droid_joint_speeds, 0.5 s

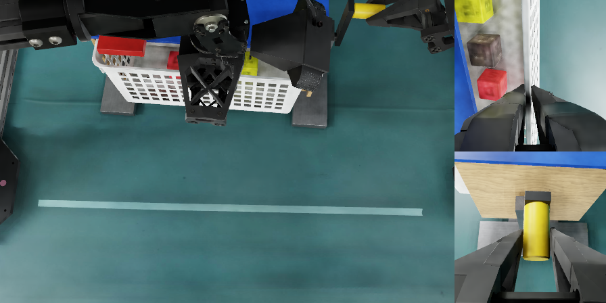R joints -61 -18 41 -123 -52 90, 218 -188 206, 2 77 -64, 100 -4 -2, 19. L joints 10 17 -14 9 87 14, 116 29 208, 15 1 -99, -99 7 -14, 2. Camera -130 2 690, 29 2 -96, 2 -100 -1

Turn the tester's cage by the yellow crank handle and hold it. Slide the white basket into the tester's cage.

[-0.01, 0.01, -0.01, -0.02, 0.00, -0.02, 1.00, 0.00, 0.00, 0.00, 0.00, -0.01, 0.00, 1.00]
